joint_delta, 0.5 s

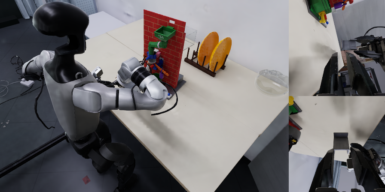R joints -81 -54 54 -40 -90 -67 9, 207 10 117, 19 56 -81, -98 7 -18, 25. L joints 26 53 -21 -31 -95 6 -23, 182 72 82, 68 -73 -4, -20 -24 95, 12. Camera -118 -534 683, 44 54 -72, 77 -64 0

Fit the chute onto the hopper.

R500500500500500500500475 L513489522499504520494499
